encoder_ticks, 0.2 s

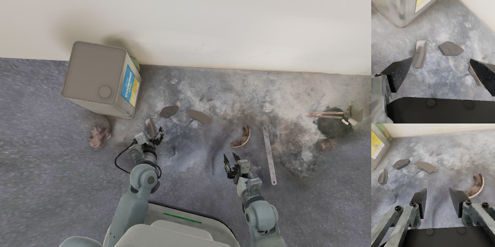R joints -97 62 21 122 24 -36 -3, 332 -135 216, 61 37 -70, 37 -91 -16, 39. L joints 92 -91 -24 -115 -47 23 -44, 360 213 165, 61 15 -78, 61 -72 33, 90. Camera 280 39 1268, 13 3 -99, 22 -97 0
943,2750,2290,3436,2322,1640,2010,39,3095,1007,1772,741,1515,2313,1550,90

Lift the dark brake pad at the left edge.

1005,2733,2266,3417,2345,1590,1985,39,3032,1013,1786,773,1413,2257,1449,90
